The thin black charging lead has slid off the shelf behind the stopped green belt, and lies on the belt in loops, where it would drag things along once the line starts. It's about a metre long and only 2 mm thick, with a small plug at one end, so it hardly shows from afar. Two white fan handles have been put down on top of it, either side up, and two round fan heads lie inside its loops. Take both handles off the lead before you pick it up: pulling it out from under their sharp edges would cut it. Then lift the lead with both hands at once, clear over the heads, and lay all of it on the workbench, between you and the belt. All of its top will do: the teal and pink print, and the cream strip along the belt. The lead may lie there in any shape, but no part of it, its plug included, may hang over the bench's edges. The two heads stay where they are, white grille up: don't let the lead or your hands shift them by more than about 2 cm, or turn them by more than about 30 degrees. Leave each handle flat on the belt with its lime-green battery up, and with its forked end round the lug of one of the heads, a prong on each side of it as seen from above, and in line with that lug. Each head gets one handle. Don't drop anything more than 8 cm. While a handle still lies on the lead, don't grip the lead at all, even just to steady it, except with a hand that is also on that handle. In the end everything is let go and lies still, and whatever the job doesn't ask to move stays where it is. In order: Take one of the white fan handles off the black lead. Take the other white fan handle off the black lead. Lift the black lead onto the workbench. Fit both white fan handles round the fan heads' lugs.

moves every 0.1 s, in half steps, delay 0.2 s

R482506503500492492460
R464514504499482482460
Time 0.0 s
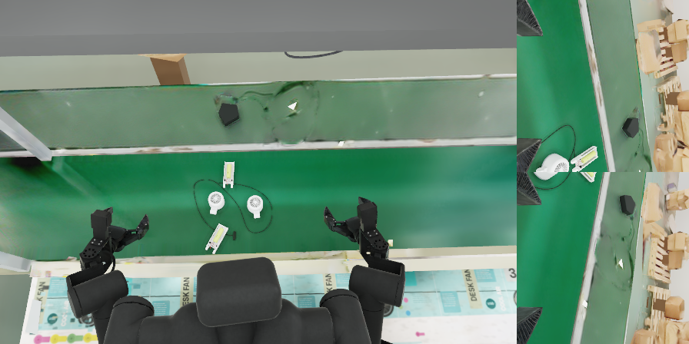C569 R570784337477556580596500528108e570774212 L403786330516558580598501479109e415776210

R440524505497470472460
R426532506494464466477
R416534506496458464492
R414534506498456464500
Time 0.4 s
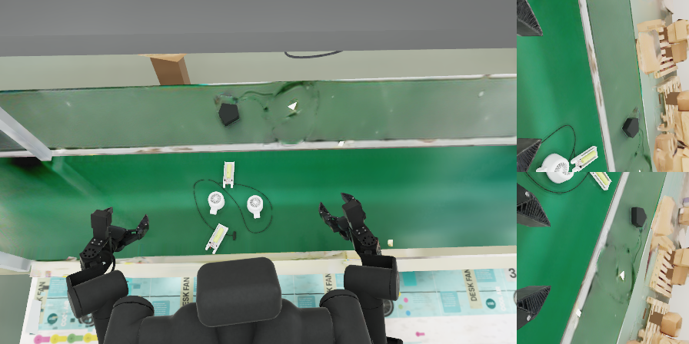C569 R557788339473562574586480548064e581769215 L403786330516558580598501479109e415776210

R416536504496456466500
R416534504496454466500
R418532502498454464500
R418532500498454464500
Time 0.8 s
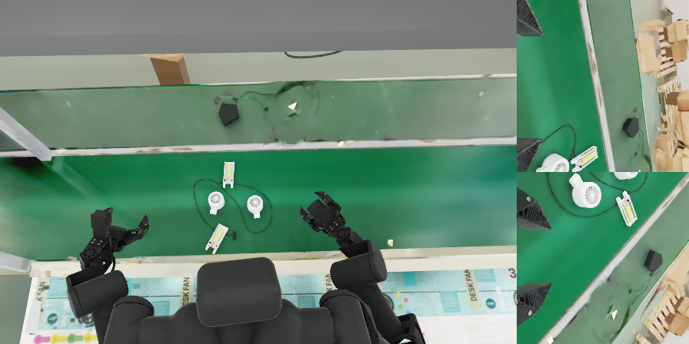C569 R542794339468569564563465569063e595762226 L403786330516558580598501479109e415776210

R416530498498452466500
R416530498498452468500
R418530496498452468500
R418530494498452468500
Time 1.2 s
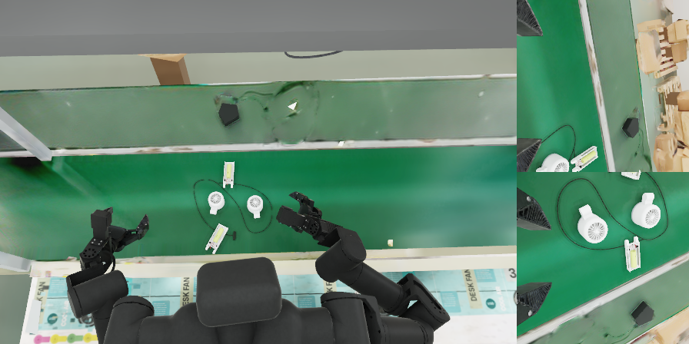C569 R525802338466579551527456586063e603755249 L403786330516558580598501479109e415776210

R418530492496450468500
R411528488495450470500
R411528486495450472500
R409530482493450472500
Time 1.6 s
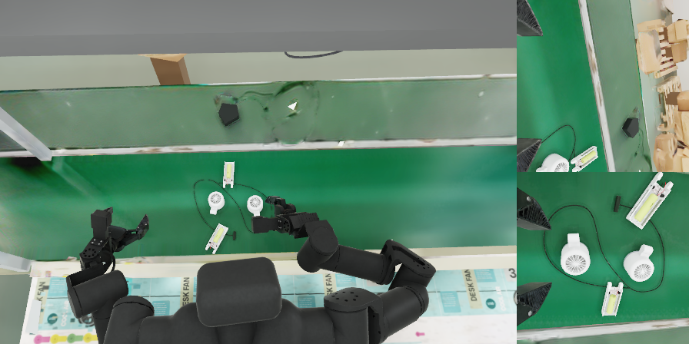C569 R508809334469588536485459590063e597751271 L403786330516558580598501479109e415776210

R411530480491450472500
R409528478491448474500
R413530476487450477500
R413532472485452477500
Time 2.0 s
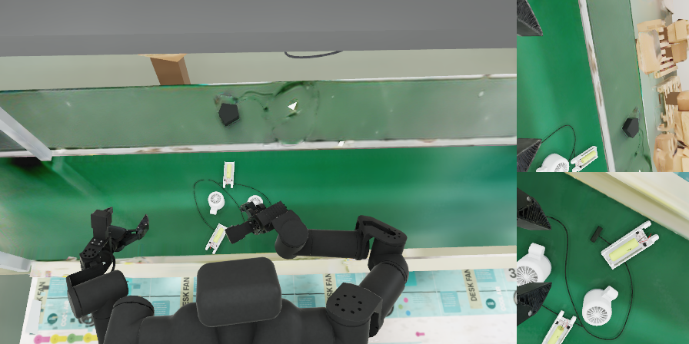C569 R490816328477596517446473580063e583750288 L403786330516558580598501479109e415776210

R412530470483452479500
R412530466481452481500
R431524477483462485500
R445520483487470489500
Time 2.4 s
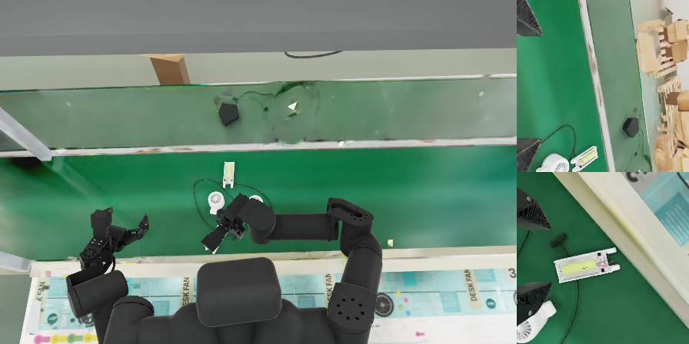C569 R472823320490599497418493557063e564748299 L403786330516558580598501479109e415776210

R472510495494486494500
R490502500
hold
hold
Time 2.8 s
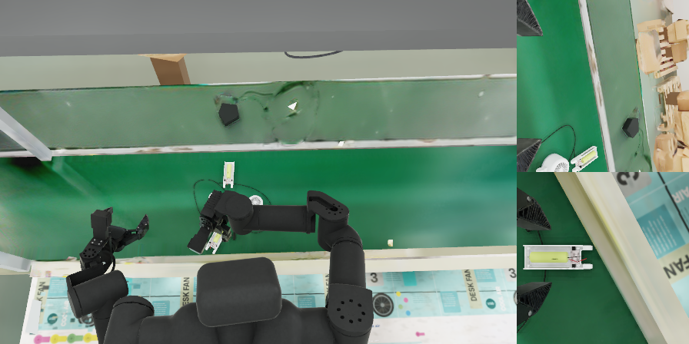C569 R465826318495599490411500546063e553747302 L403786330516558580598501479109e415776210

hold
R502518500
R504540500
R508560496
R506570494500502500500
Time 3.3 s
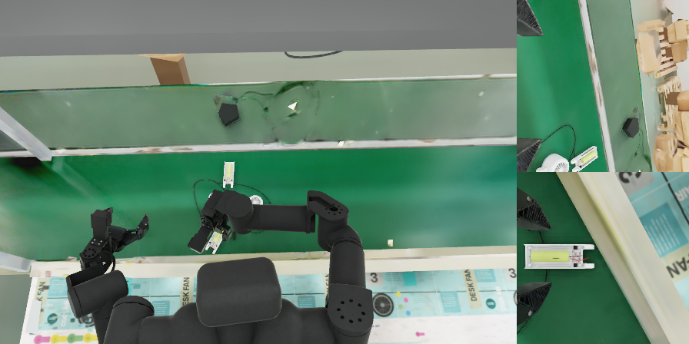C569 R466829318495599491411500546063e552748302 L403786330516558580598501479109e415776210

R504560494
R504550492
R500526496
R500510496
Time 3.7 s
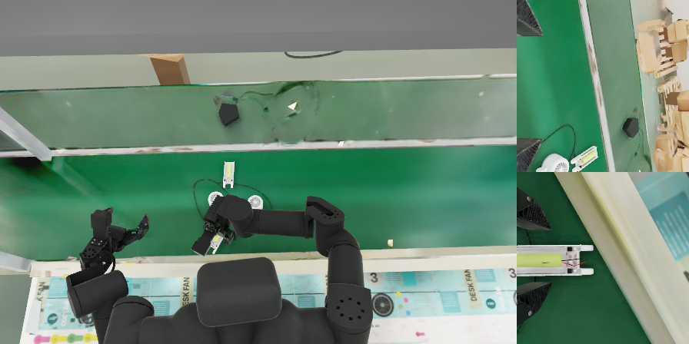C569 R466841318495599491412499547063e551752299 L403786330516558580598501479109e415776210

R498502498
hold
hold
R500502498500500500460 L512506509501508512460
R500502498500500500460 L525514517499516524460
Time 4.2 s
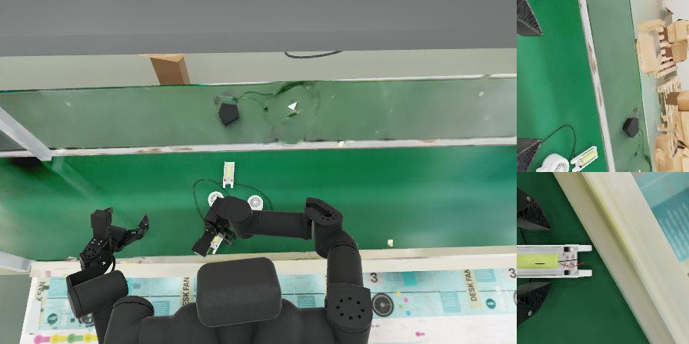C569 R466842318495599491412500547063e551753299 L403786330516558580598501479109e413776210

R500502498500500500460 L543526526498528538460
R500500498500500500464 L554532531498536546473
R500500498500500500464 L562536533496540548489
R500500498500500500464 L562536533496540548500
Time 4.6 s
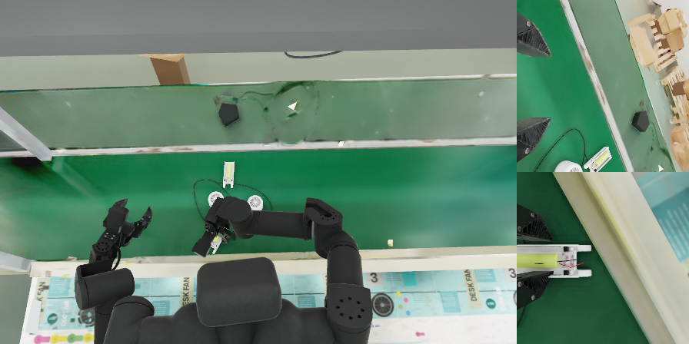C569 R466842318495599491412500547037e551753299 L410789336514561578589526463066e403771212

R500476498 L562532537498542548500
R500452498 L560532537498542548500
R512422499498504500490 L558532537498542548500
R524406501498510500490 L558530537498542546500
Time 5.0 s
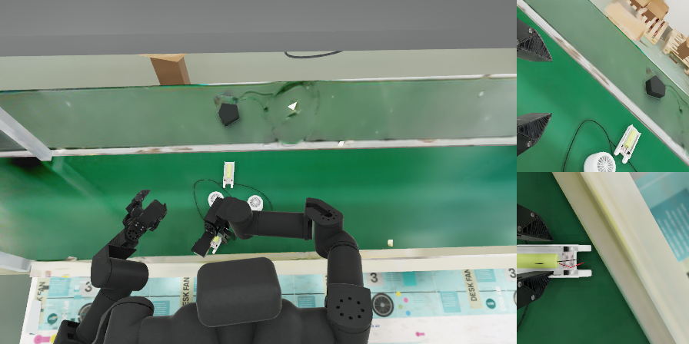C569 R467836317496599490412501548037e554751299 L423797344513568572556555438063e384762227

R561432513502526500490 L556530539496544546500
R591464516504538500490 L554530539496544546500
R611492509502544498490 L554526543498546546500
R610500505500544498490 L556528541498546544500
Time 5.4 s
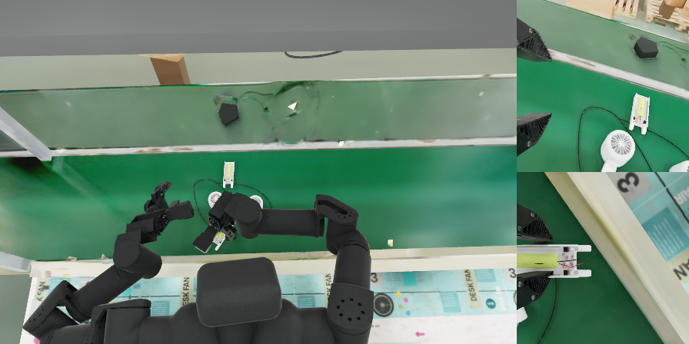C569 R477825318495600492421501562037e563750298 L433802351511573567519565426063e377755245

R612504505500544498490 L552528542498546544500
R612504507502544498490 L554528541496546542500
R610504505500544500490 L550526544496546540500
R610504505500544500490 L550524544496546540500
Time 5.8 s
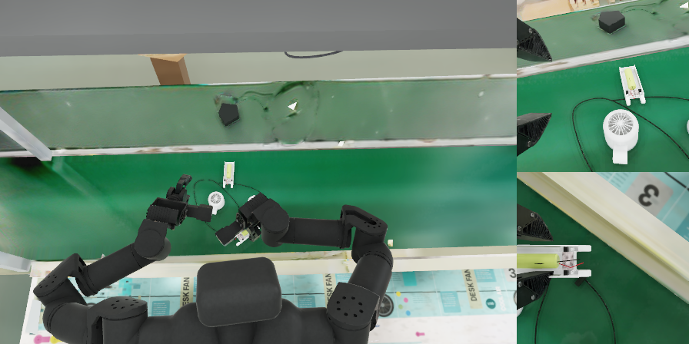C569 R499825320494600495445501584037e580750290 L444809358509578562472562426063e380753261

R612504507500546500490e570484449 L548524544498546540500
R610504505500544500490 L552524546498548538500
R613508509502544498490 L550524544496548538500
R608516507500544500490 L548522546496548538500
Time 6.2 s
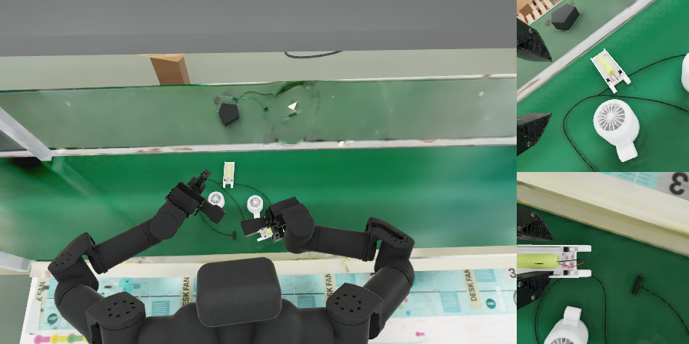C569 R521827321492600497474500597037e594749280 L456815366507582556432545442063e387751275

R578548502498530500490 L548522546496550538500
R550574502500518500490 L548522546494550536500
R524568495498508500490 L550522546494550534500
R508548496 L548522546496550532500
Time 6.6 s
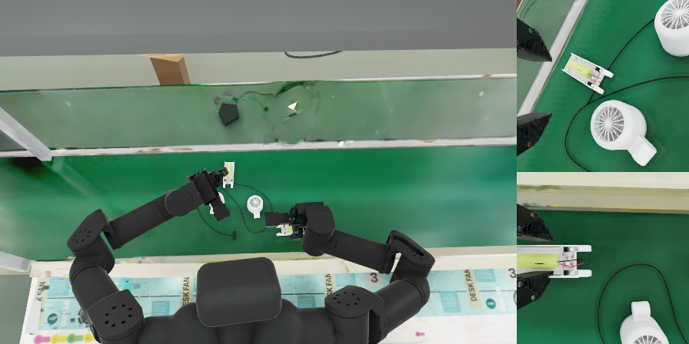C569 R537836323492600500496499600037e601749271 L467821374504587550406521472063e399746289

R498522500 L538516540497540526500
R500506500 L526512533497530522500
R500500500500500500520 L513506519499516512500
R500500500500500500520 L500500508
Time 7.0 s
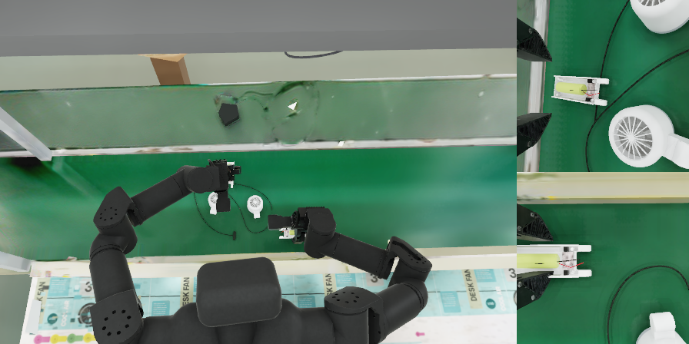C569 R538841322492600500497500600037e600751269 L476825381503589546400502502063e412740300

R500500502500500500517 L496500502
R500500502500500500507
hold
hold
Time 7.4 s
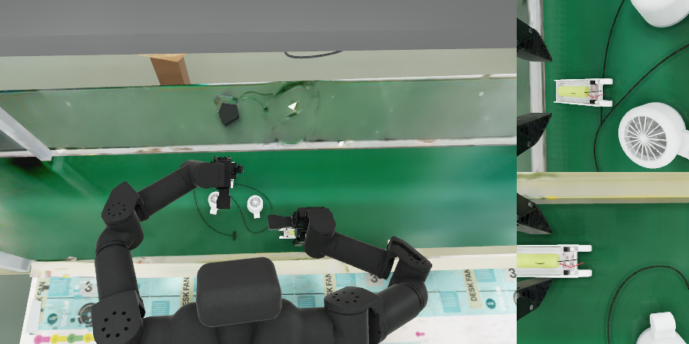C569 R538842322492600499497500600055e600751269 L476825382502589546400500503063e416739302

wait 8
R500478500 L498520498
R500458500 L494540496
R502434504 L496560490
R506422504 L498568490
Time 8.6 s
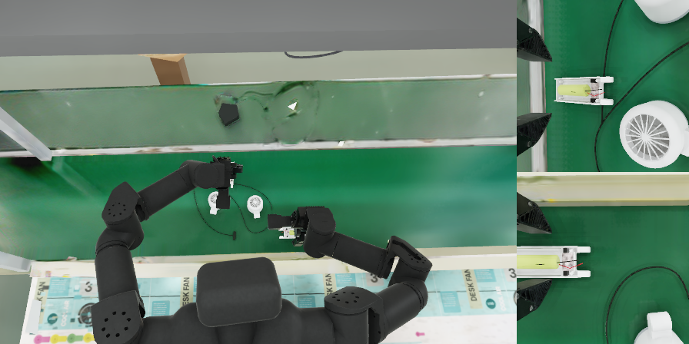C569 R537838321491600498497501600055e601750269 L475829382502589546400500504063e416740302

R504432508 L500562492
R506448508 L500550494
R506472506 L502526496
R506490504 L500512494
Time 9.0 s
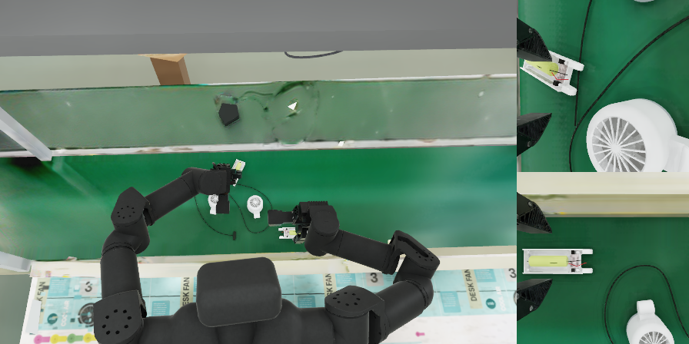C569 R537825321491600498497501600055e603746271 L475839382502589546400501504063e419744301

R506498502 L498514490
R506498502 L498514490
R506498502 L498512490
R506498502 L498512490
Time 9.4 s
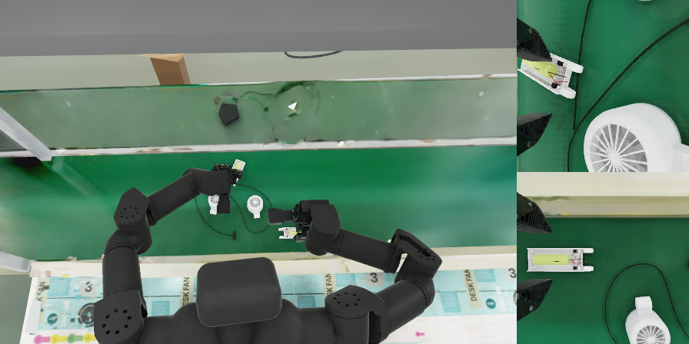C569 R537824322491600499497501600056e603745271 L475839382502588547400501504063e420744300

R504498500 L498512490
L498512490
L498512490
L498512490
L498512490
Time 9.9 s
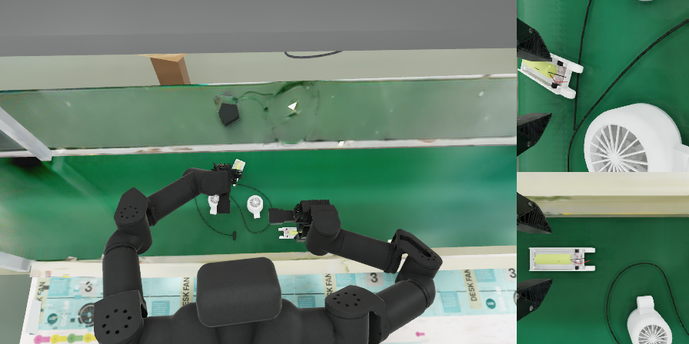C569 R538824322492600499497500600056e603745271 L475839382502588547400501504063e420744301

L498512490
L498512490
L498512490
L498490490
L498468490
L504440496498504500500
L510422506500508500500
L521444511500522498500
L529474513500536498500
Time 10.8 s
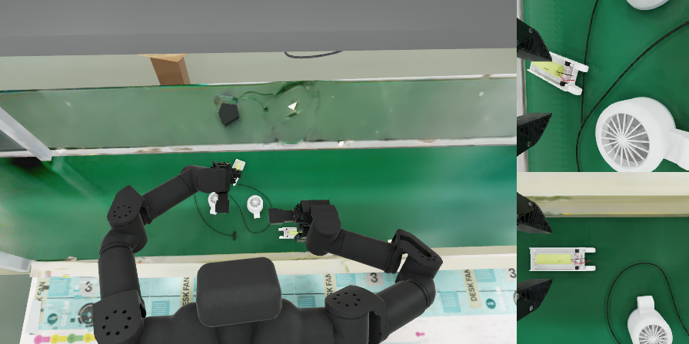C569 R538824322492600499497500600056e603745271 L475830381502589545400499507063e418741302

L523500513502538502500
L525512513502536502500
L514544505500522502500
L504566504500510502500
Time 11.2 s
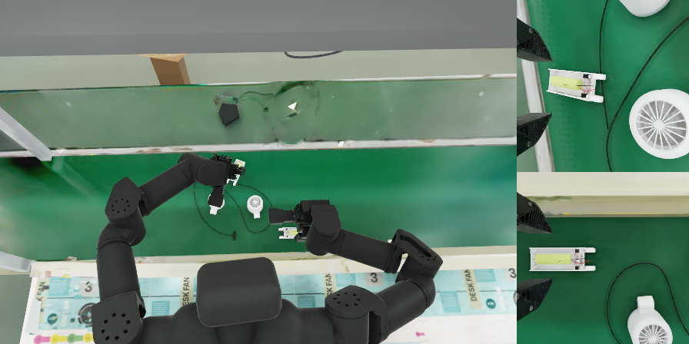C569 R538824322492600499497500600056e603745271 L481829383516589543406501533063e420736304

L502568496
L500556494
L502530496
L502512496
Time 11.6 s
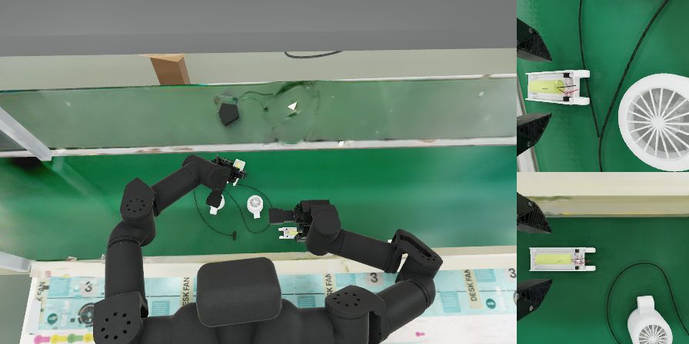C569 R538824322492600499497500600056e603745271 L482840384517589542407500538063e425738304

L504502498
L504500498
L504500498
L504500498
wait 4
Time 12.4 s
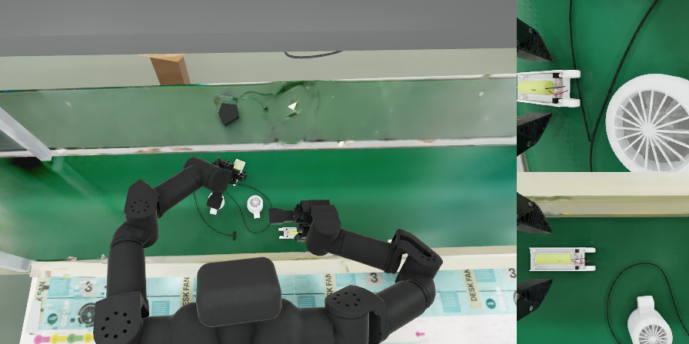C569 R538824322492600499497500600056e603745271 L482841383517589542407500538063e426740304

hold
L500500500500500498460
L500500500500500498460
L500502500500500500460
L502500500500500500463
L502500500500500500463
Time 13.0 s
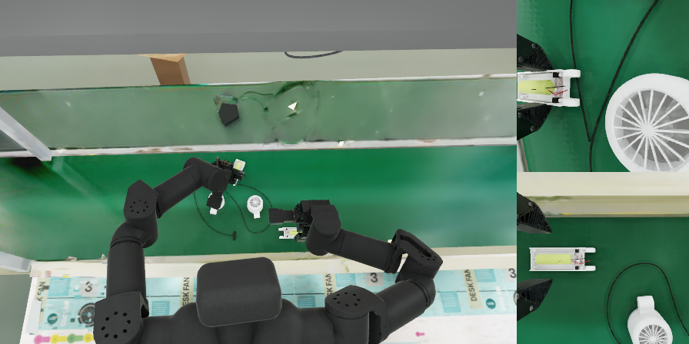C569 R538824322492600499497500600056e603745271 L482841384517589542407500537037e426740304

L500500500500500500463
hold
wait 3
L500476500
L500452500
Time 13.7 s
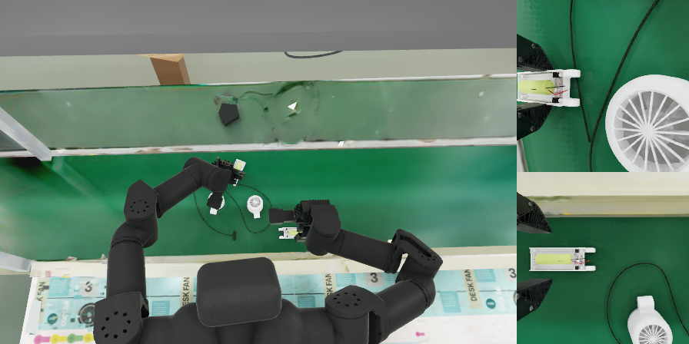C569 R538824322492600499497500600056e603745271 L482841384517589542407500538037e425739304

L488420495500492500490
L475404485498484500490
L450432464494470498490
L431466445492458498490
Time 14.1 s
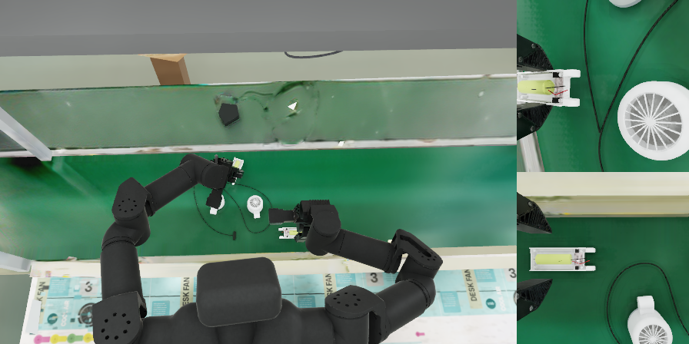C569 R538824322492600499497500600056e603745271 L479829380513590541405500531037e417737303

L418496428490452500490
L422504426492452500490
L424506426494450500490
L422506424494450500490
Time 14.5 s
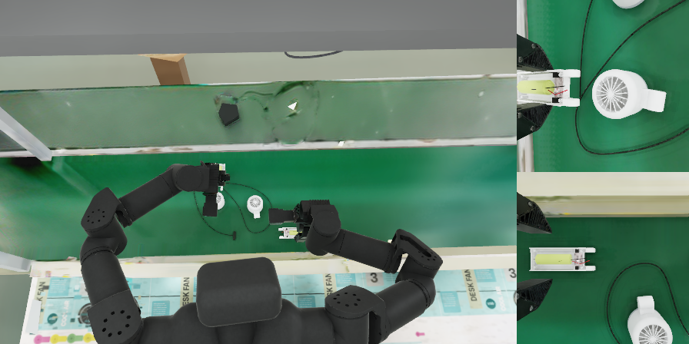C569 R538824322492600499497500600056e603745271 L462824368498592538400499497037e401740295

L422506424498450500490
L420506426500450504490
L422506424502450504490
L422506426504450504490
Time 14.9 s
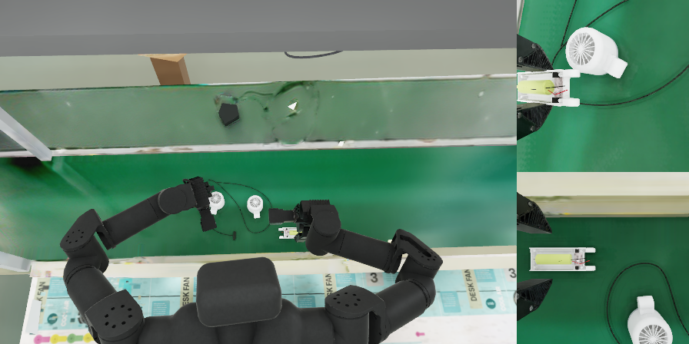C569 R538824322492600499497500600056e603745271 L445825354482593533409497459037e390746282

L420506422506450506490
L420506424508452506490
L422514424508454506490
L420520426510452508490
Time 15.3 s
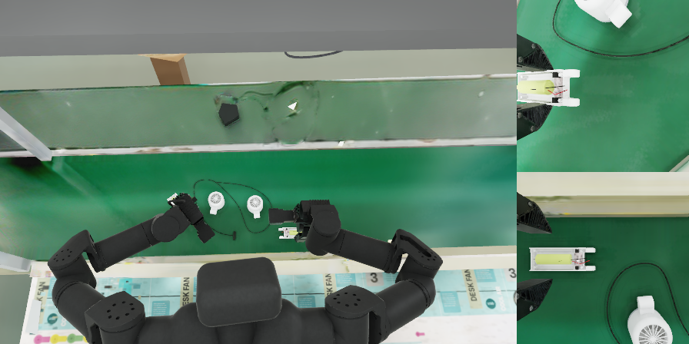C569 R538824322492600499497500600056e603745271 L428826339467590529430497428037e383751270

L443548443508466506490
L466576460504480504490
L483570477500490502490
L495552488e512512503
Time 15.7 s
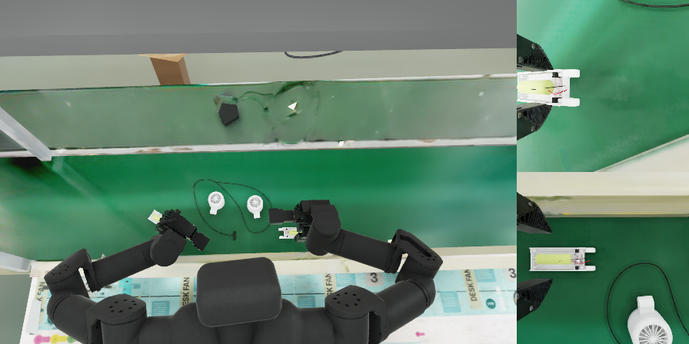C569 R538824322492600499497500600056e603745271 L415834328456586525451501413037e381754262

L498524498e506502508
L498506502
L498498506502500502520
L498498504502500502520
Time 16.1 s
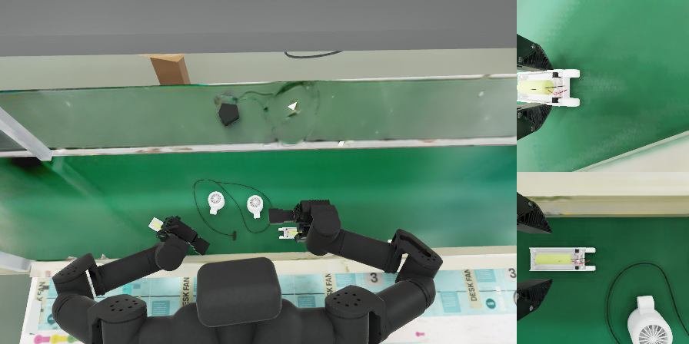C569 R538824322492600499497500600056e603745271 L415841326456587523452499412037e383757261

L500498502500500500517
L500500502500500500507
hold
hold
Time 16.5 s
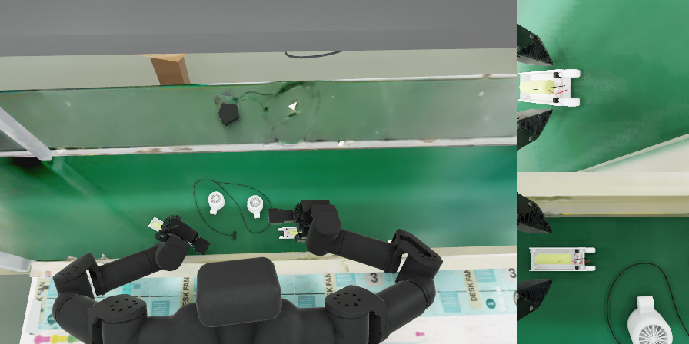C569 R538824322492600499497500600056e603745271 L415841327455586524452500412055e383757261

hold
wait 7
R494502506502488498467 L500474500
R489504515504476498467 L500450500
R483504523508462496475 L507422516496510498500
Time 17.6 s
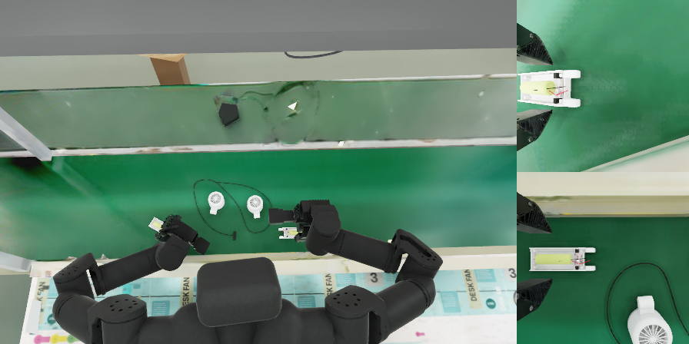C569 R537824322492600500494500600048e603744272 L415839327455586524452499412055e382755262

R479504529510450496491 L515408527492518496500
R477506529508446494500 L527436557486532493500
R482506533508448494500 L538476572478544491500
R474506533508446494500 L534492580480548491467
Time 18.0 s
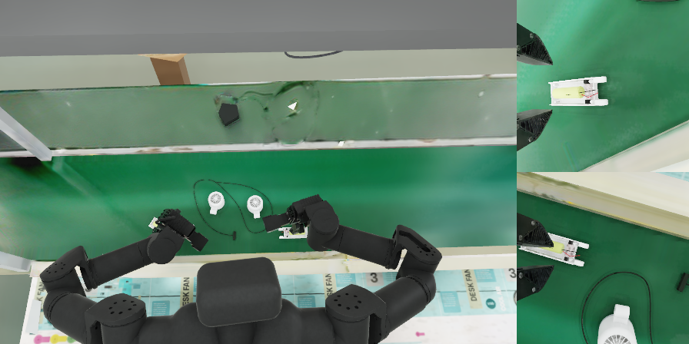C569 R533825327494600503460495592023e603742275 L419826331462590522440494420055e379749266

R470506536510446494500 L538496582481550489467
R468504534508444494500 L536498580482550491475
R470504534508444492500 L536498582484550491491
R470504538508446492500 L536500580485550489500
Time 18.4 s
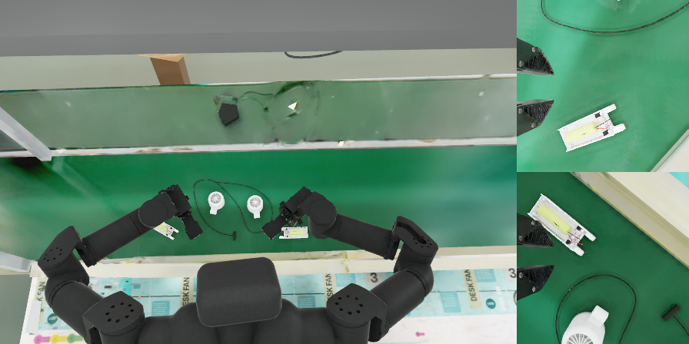C569 R527826333498600507423494563023e599740282 L429827348479596518411489455024e385743280

R468504534506446492500e464502538 L536500578487550489500
R468502536508446492500e460502538 L534500576489550488500
R468502534506448492500 L534500574491550488500
R471502529504458494500 L523498563494538492500
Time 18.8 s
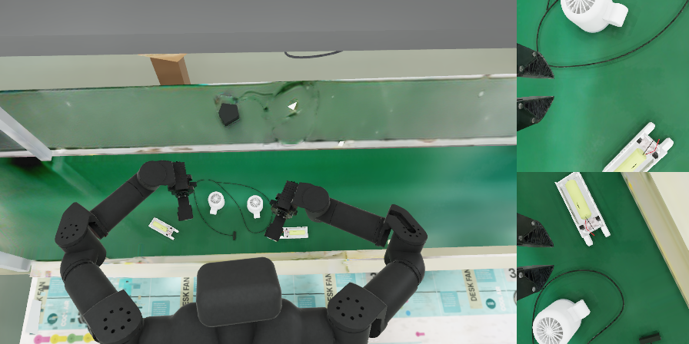C569 R521828339500599511404497528023e593739289 L438828363496599515400496494023e398736294

R477500525504468494500 L516496549496528496500
R487500513504482496500 L507498526500516498500
R490498506 L498496508
R494500500 L496502498
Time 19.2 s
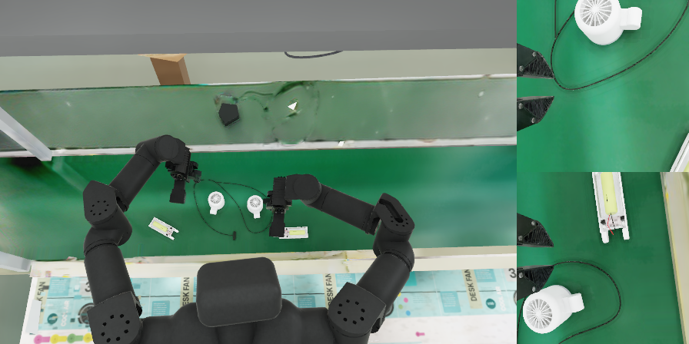C569 R518828343502599514400501509023e588738293 L442828371502599513401500512023e409732303

R494500500
R494500500
R494500500
R494500500
hold
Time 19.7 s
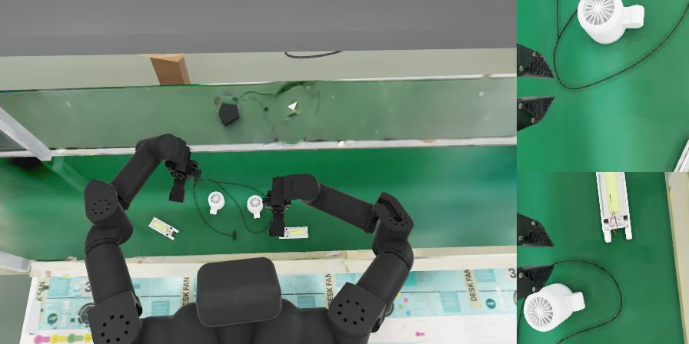C569 R518828343502599514400500509023e588738294 L442828371501599513401500512023e410731303

hold
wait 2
R502522500500502500500 L500522500500508500500
R504544500500504500500 L500544500500516500500
R504564494 L500558498498512502500
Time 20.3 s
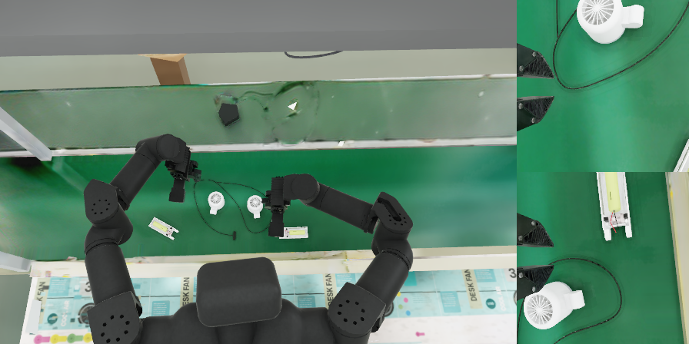C569 R518829344501599515400500509023e587739294 L442830372503599514401501514023e412732304

R502570492 L498564498
R502556492 L498552496
R502540492 L496538496
R500520496 L500518500
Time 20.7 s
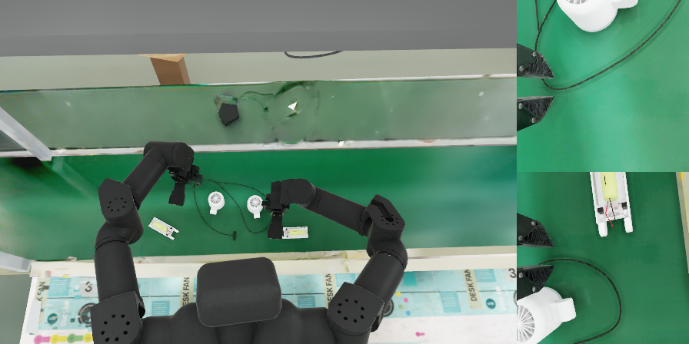C569 R518841344502599514401500510023e584742294 L442841371503599513402500520023e417734305

R500508494 L500504500
R500502496 L500504498
R500502496 L500504498
R500502496 L500504498
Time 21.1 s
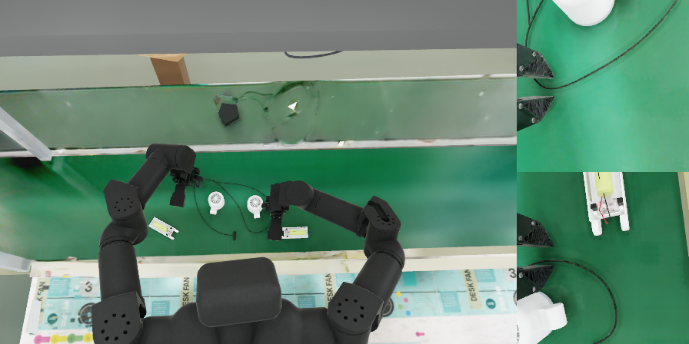C569 R518843343502599514401500510023e583743294 L442843371503599513402500520023e420735305

R500504496 L500504498
R500502496 L500504498
R500502496 L500504498
R500502496498502500478 L500502498500500500477
R500502496498502500478 L500502498500500500477
R502502498498500500487 L502500496500500500485
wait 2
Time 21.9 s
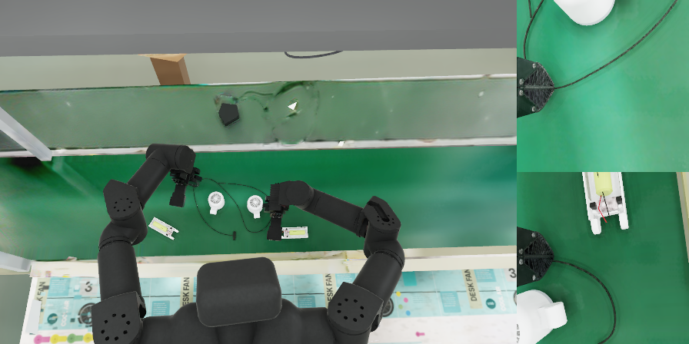C569 R518843343501599514401500511001e583743294 L442843372502599513402500520001e419735305

hold
R504482498 L500482498
R506462498 L498462500
R516446503 L486446509
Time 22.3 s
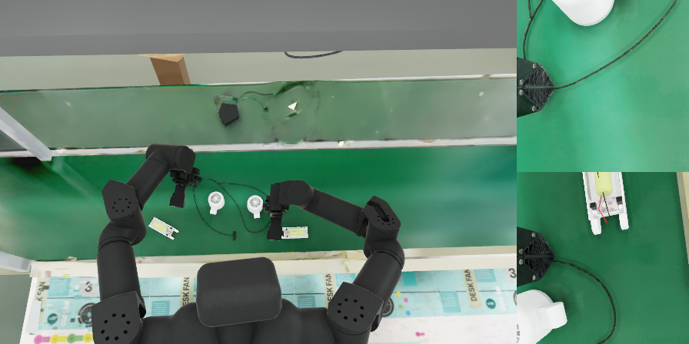C569 R518842342502599512401501510001e584743294 L442842370502599512402500520001e417734304

R528442507 L477442513
R522464507 L483464511
R510484508 L496486506
R504494502 L502496502
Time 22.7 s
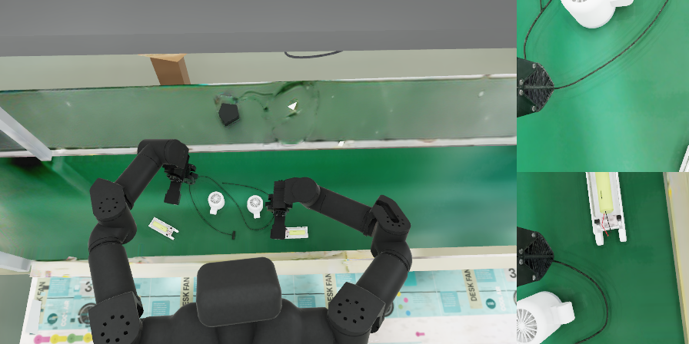C569 R521834342502599513401500510001e587740293 L438833372502599513402500519001e413732304

R504494502 L500496502
R506496504 L498496502
R506496504 L500496502
R504496504 L500498502
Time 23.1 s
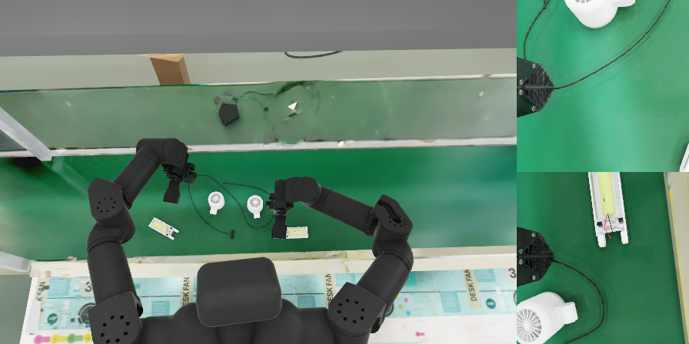C569 R521833342502599513401500510001e588739293 L438833371502599513402500520001e412731304

hold
hold
hold
hold
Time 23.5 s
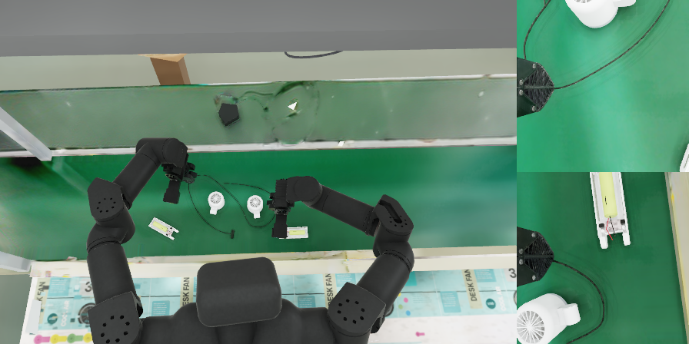C569 R521833343502599513401500511001e589738293 L438833372502599513402500520001e411730304

R500468504502502502500 L502468490498498498500
R500436508504502504500 L503436480498496496500
R501410516506504506500 L505410476502494492500
R503402516506504506500 L507402470502494490500
R505398516508502508500 L506402462500494490500
